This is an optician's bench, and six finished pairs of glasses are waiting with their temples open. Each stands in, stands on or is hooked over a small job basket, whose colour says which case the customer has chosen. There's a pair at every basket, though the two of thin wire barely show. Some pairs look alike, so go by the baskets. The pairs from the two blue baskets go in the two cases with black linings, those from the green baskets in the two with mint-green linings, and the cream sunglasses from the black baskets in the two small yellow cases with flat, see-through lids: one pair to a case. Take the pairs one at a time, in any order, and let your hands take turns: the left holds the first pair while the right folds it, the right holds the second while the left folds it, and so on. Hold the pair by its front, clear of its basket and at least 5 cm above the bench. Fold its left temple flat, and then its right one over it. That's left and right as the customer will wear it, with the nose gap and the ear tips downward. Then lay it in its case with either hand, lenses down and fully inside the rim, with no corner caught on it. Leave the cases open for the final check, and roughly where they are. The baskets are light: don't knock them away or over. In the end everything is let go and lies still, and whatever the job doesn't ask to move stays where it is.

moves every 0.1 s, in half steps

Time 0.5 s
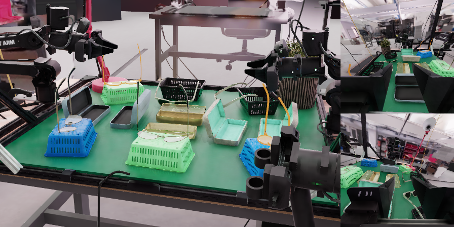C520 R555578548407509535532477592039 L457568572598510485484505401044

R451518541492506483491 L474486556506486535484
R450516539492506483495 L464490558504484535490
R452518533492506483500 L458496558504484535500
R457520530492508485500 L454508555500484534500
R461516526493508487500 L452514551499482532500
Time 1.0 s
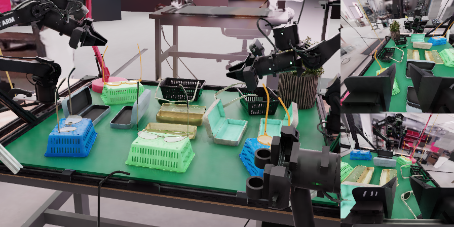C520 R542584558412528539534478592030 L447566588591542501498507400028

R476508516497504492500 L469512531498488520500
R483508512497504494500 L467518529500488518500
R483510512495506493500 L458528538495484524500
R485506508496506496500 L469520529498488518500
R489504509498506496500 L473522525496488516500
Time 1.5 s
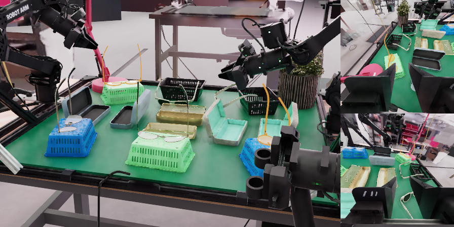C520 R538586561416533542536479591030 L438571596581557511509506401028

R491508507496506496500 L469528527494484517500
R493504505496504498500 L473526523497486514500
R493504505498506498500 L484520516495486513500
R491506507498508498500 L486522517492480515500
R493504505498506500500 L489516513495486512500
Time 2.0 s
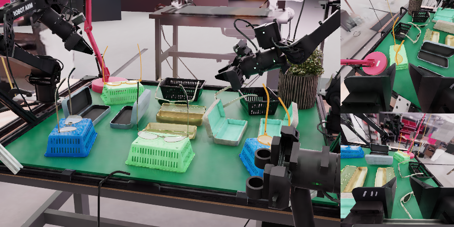C520 R536587562419536546541479589030 L433577601571568519523503403028

R493504505498506502500 L495514510495486510500
R491504505500506502500 L499514508493484511500
R489504507500508504500 L501518508491482509500
R491504507501508506500 L503514508495488506500
R496504504502506504500 L504510504498496504500
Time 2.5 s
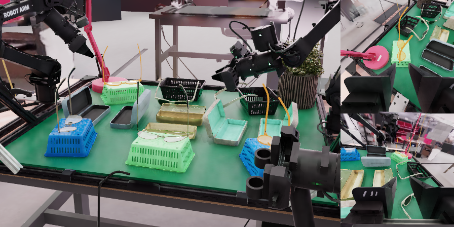C520 R534588564420534550546480587030 L433580603565573523532501405028

R496502504502506504500 L504508502
R496504504500506504500 L506508503498498500500
R495504506501506506500 L506510503
R496504504 L504508502
R496502502 L504508500500498502500
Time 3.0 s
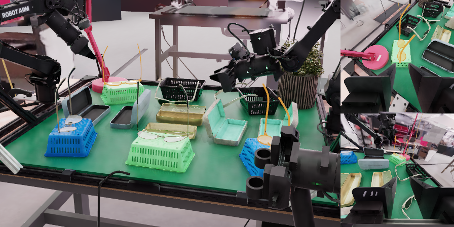C520 R532588564421529554550481584030 L434582603564573523533500406028

R498502502500502502500 L506508501
L504506502
hold
R502504502
R500504500
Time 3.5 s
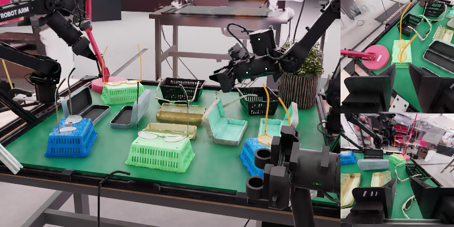C520 R532588565421529554551481584030 L435583604563574524534501406028

hold
hold
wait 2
L504504502
L510508503498502500500
L513514505
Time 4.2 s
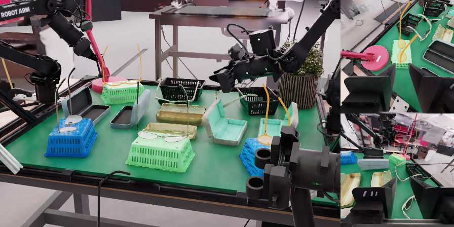C520 R532589565421529554551481584030 L436584604564574523533500406028

L515514508
L515514508
L513512505498502500500
L512512503
L510510503
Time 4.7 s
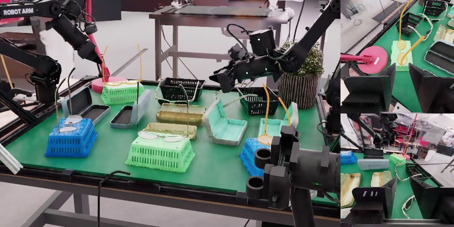C520 R532589565421529554551481584030 L439587606564574521532499405028

L506506503
L504506502
L506508503
L508508503
L506508503
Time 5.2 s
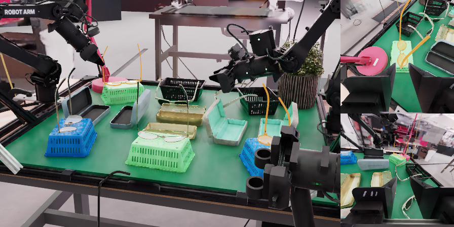C520 R532589565421529554551481584030 L441588606564574521532499405028

L506506501
L506506501
L504504500500500500472
L500502502500498500472
L498502500500498500484
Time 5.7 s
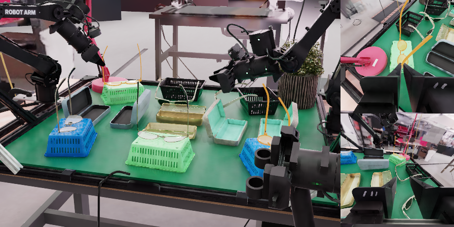C520 R532589565421529554551481584030 L442590606564574521533499405004

L500500500
hold
hold
hold
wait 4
R502498496 L500484500500502500496
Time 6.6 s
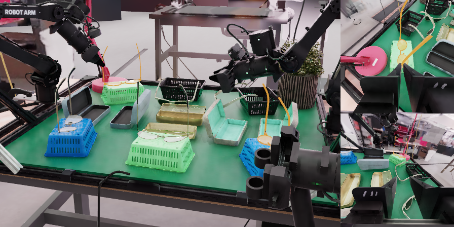C520 R532589565421529554551481584030 L442590606564574521533499406004

R505500490 L500468500500504502496
R510496483500502498500 L523454492502510504496
R515496477 L544454483503516506496
R515496477 L551456479503516506496
R518496478500502500500 L554468480501514506496
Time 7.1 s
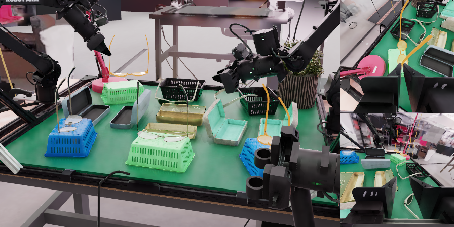C520 R534587560422529555551481584030 L448580604563576517524501403004

R520494478500504500500 L561478476501514506496
R523494476 L567480475503514506496
R516498484 L546488483502510504496
R519494490500502498500 L546488483502510504496
R523492492 L557488478503514506496
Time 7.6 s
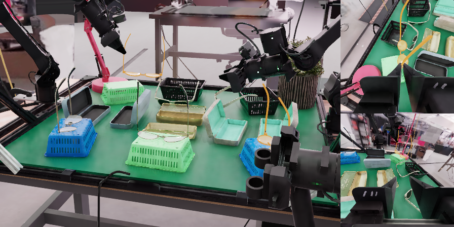C520 R540585556423529557553480582030 L463576598558581509511503401004

R527492491 L567484471505516507496
R521498494 L546490483504510504496
R516496502500502500500 L546492481502508504496
R517498506 L557492476503512506496
R519496508 L568490469503516508496
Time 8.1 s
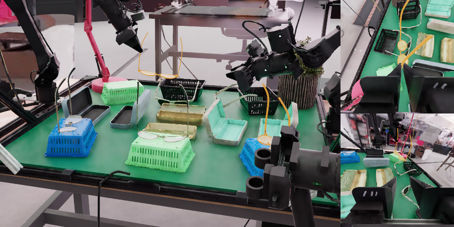C520 R544584555424529558554480582030 L476574593555583506502506400004

R513498505 L544494481503510506496
R505498507 L544496481503510506496
R505500509500500498500 L557494476505514507496
R505500511 L559492472505514507496
R501500508 L559494472507516509496
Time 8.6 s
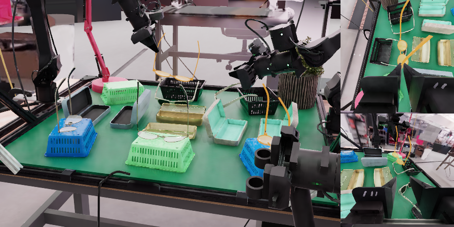C520 R546584558424530558555481581030 L490573587551586503490510401004

R497502508 L559494474507516511496
R497502508 L544494481505514509496
R493502505 L536496486507514509496
R493502505 L534496488507516511496
R495502506 L523496488505514509496
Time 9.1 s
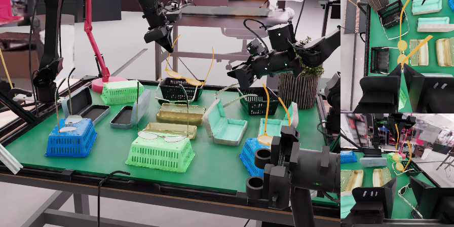C520 R545584560424530558555481581030 L501572582542591502475514404004

R495502506502500500500 L517498492507514509496
R491504505502498498500 L517498494509516511496
R491504505502496498500 L517498492513520513496
R491502507 L515498494513518513496
R494502503 L511498495507512509496
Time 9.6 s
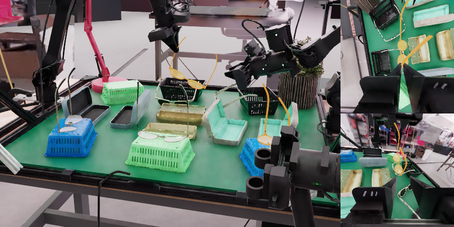C520 R543585561423530557553480582030 L505571580534594504460518410004

R496502504502498500500 L508498497505510509496
R496502502 L508500499507510509496
R496502504502498500500 L508498497509510509496
R496502502 L506498497506508505496
R496502502 L506498499506508505496
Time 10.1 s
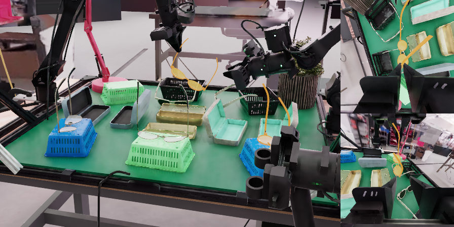C520 R543585562423528557553479582030 L507571579528596506452520415004

R496502502500496500500 L508500497507510507496
L506500497505508507496
hold
hold
hold
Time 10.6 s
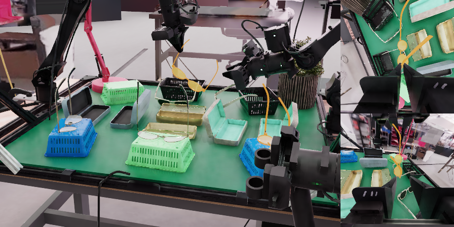C520 R542585562422528556552479583030 L508571579525596508447520417004

hold
hold
R494506503
R487510507
R483512512502502502500
R479512512502500504500
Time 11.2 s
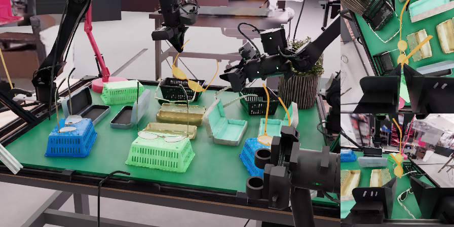C520 R540587564422528556552479583030 L508571579525596508447520417004

R483510512502500504500
R485508510
R485504508502500502500
R487504509
R491502505
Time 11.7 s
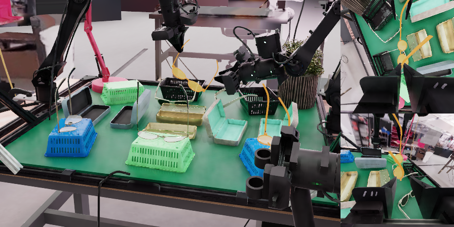C520 R536589566422526556552479583030 L508571579525596508447520417004

R493500505
R491500507
R491500507
R493498505
R494500503
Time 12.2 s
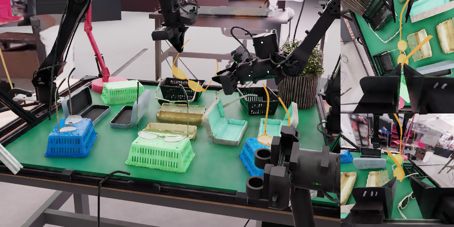C520 R535590567422526556552479583030 L508571579525596508447520417004

R491500505
R491498505
R496498504500500502470
R498500500500500502470
R500500500500500502483
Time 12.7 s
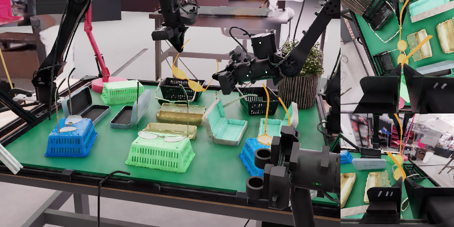C520 R533590568421525556552479583004 L508571579525596508448520417004

hold
hold
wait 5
L500500500500500500525
L500500500500500500525
L500500500500500500519
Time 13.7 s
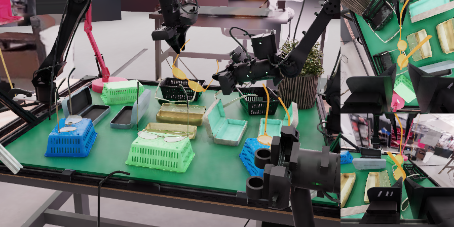C520 R533590568421525556552479583004 L508571579525596508448520417026

hold
hold
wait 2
L496486500498500498500
L492472497497500494500
L473472509493502487511
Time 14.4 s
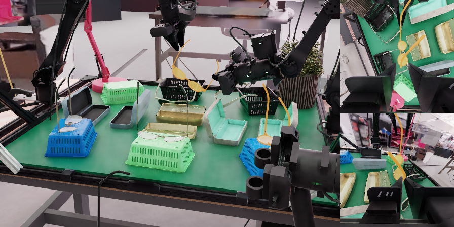C520 R533590568421525556552479583004 L507568579528596506448521417029

L455480521488502481511
L457514530486500478522
L467538525488500479516
L480536516494500485510
L489528509494500483509
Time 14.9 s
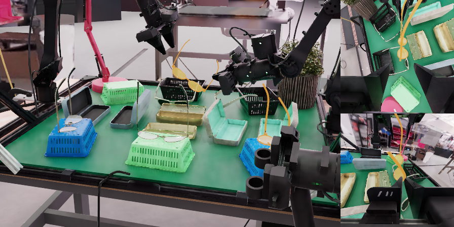C520 R533590568421525556552479583004 L498572584543590498452521415054

L495528506492500477508
L498524504494500483505
L500516504494500483500
L502512504492500477500
L502518502491500471500
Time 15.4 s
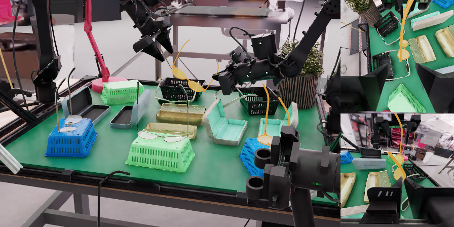C520 R533590568421525556552479583004 L498577585559580493456524413060

L500518500493500473500
L500512500496500483500
L500508500498498486500
L500508500498498484500
L500512500496498481500
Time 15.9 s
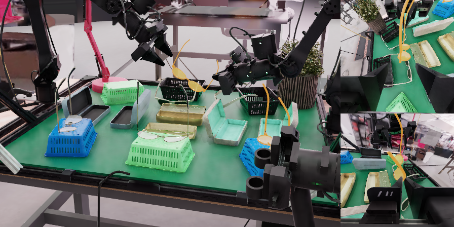C520 R533590568421525556552479583004 L498580585572569491461528412060

L500508500496498485500
L502506500498498486500
L502506500498498484500
L500504500499500488500
hold
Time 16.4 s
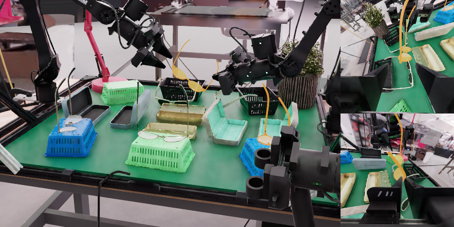C520 R533590568421525556552479583004 L498582586579560490466530411060

hold
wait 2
L506510497496504500500
L515518494494510499500
L521522492490514499500
L523524490490516499500
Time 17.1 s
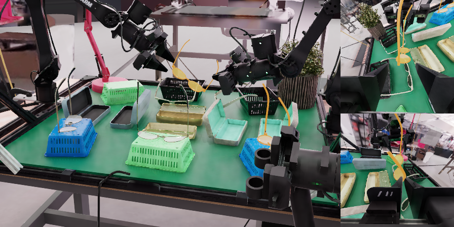C520 R533590568421525556552479583004 L501585584578559482460526412060

L515514494494510499500
L513508495496508500500
L513510495496508500500
L515512494494508499500
L515508496494508497500
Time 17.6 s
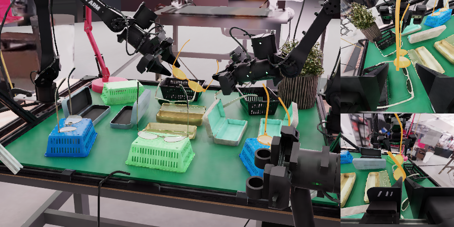C520 R533590568421525556552479583004 L504588583577558474454522414060

L508504497496506500500
L506502497
L508504497498504500500
L509508495498506500500
L506504499
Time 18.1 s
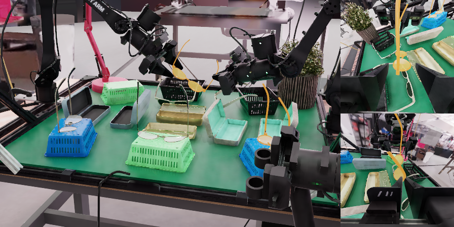C520 R533590568421525556552479583004 L506589582576557469450520415060

L504502498498504500500
L506502497
L508506497496504500500
L506502499498502498460
L502502500500502500460
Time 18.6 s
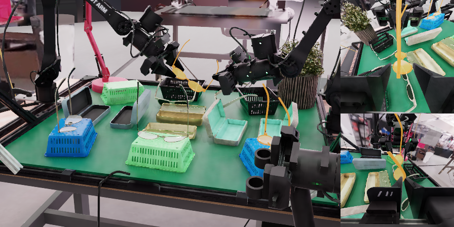C520 R533590568421525556552480583004 L508590581575556466448518416045

L500500500500500500460
L500498500500500500460
L498502500500500500460
L500500500500500500460
hold
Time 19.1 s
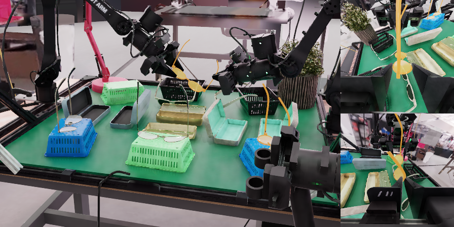C520 R533590568421525556552480583004 L508590581575556466448518416042

hold
hold
hold
R504498496500500500514
R509494495500502500510
R517488488500500500507
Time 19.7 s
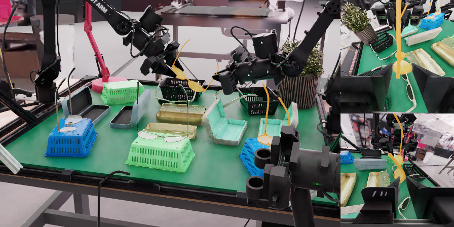C520 R535589567421525556552480583013 L508590581575556465448518417042

R524486482
R528486485489502487495
R529484491483506474495
R528480499479508468495
R524476501479508468500
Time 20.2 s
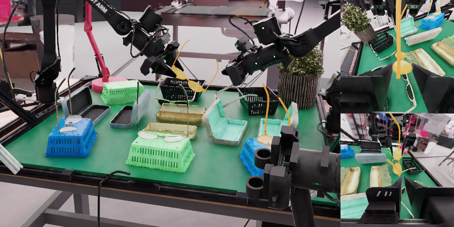C520 R541585564429545555552480583005 L508590581575556465448518417042

R515470506479508468494
R509468507480506466500
R489462513479506468500
R470460517479508468500
R453458523482506476500
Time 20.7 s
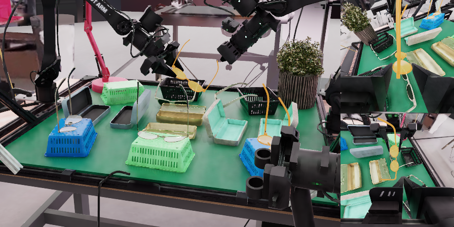C520 R539576567449571549552480583000 L508590581575556465448518417042

R445462524488504483500
R453474523493504487500
R449474521493502489500
R445472526493502489500
R449474525495502491500
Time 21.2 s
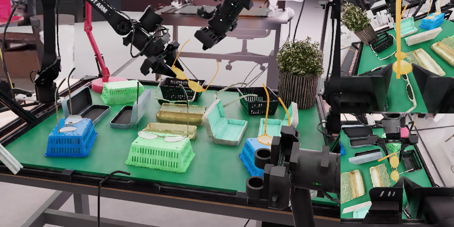C520 R525569574459580544552480583000 L508590581575556465448518417042

R451474525495502493500
R447470528495502493500
R459474524
R463482508
R458486497
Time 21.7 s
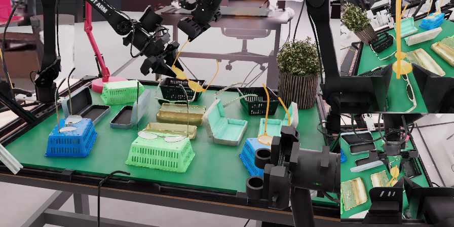C520 R514564578462582542552481583000 L508590581575556465448518417042

R456498497
R460516500
R495534493
R530540485
R540554486
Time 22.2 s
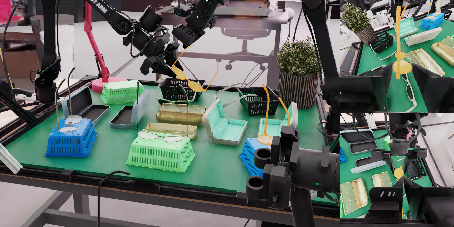C520 R513570576462582542552481583000 L508590581575556465448518417042

R533564493
R520548500
R510548505
R503558510
R501552510
